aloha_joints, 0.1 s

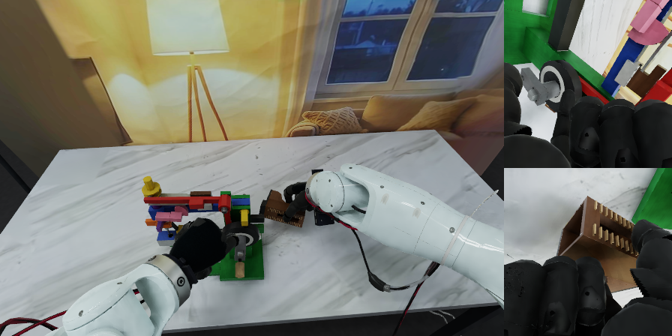R joints -40 -51 20 -83 -14 27 29, 521 -119 95, -11 61 -78, -90 27 34, 46, tips 4 -114 209, 19 -165 208, -1 -111 118, 8 -116 107, 22 -114 97. L joints -82 48 122 -136 108 -10 -32, 362 81 201, 31 -3 -95, 84 -47 29, 50, tips -26 125 202, -13 176 197, -10 125 107, -2 127 93, 8 125 80. Camera 77 -4 704, 72 -1 -70, -4 -100 -2
[-1.423, 0.839, 2.136, -2.376, 1.877, -0.172, -0.557, 0.55, -0.026, 0.125, 0.202, -0.013, 0.176, 0.197, -0.010, 0.125, 0.107, -0.002, 0.127, 0.093, 0.008, 0.125, 0.080, -0.697, -0.896, 0.354, -1.453, -0.243, 0.470, 0.500, 0.51, 0.004, -0.114, 0.209, 0.019, -0.165, 0.208, -0.001, -0.111, 0.118, 0.008, -0.116, 0.107, 0.022, -0.114, 0.097]

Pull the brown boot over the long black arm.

[-1.387, 0.851, 2.118, -2.360, 1.831, -0.126, -0.491, 0.57, -0.026, 0.126, 0.202, -0.012, 0.176, 0.197, -0.010, 0.125, 0.107, -0.002, 0.127, 0.093, 0.008, 0.125, 0.080, -0.697, -0.835, 0.389, -1.489, -0.168, 0.426, 0.566, 0.00, 0.003, -0.114, 0.209, 0.019, -0.165, 0.208, -0.001, -0.111, 0.118, 0.008, -0.116, 0.107, 0.022, -0.114, 0.097]
